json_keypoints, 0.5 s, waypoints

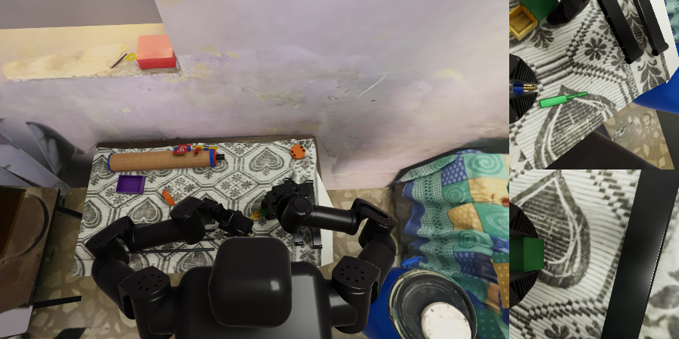R 306 -65 27, -8 26 -96, -95 -31 0, 34. L 216 16 62, -26 -47 -85, -87 49 -1, 8. Camera 72 -13 1153, 35 -1 -94, -4 -100 -1
{"right": {"points": [315.9, -96.6, 142.2, 331.7, -57.0, 26.9, 280.6, -73.4, 26.7]}, "left": {"points": [246.8, 71.8, 163.1, 203.8, 22.5, 61.5, 228.2, 8.8, 61.7]}}

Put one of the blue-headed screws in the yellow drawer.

{"right": {"points": [316.0, -96.6, 142.2, 324.3, -59.2, 26.9, 287.8, -71.0, 26.8]}, "left": {"points": [255.4, 61.8, 164.7, 235.8, -1.3, 64.1, 255.6, -4.3, 64.1]}}
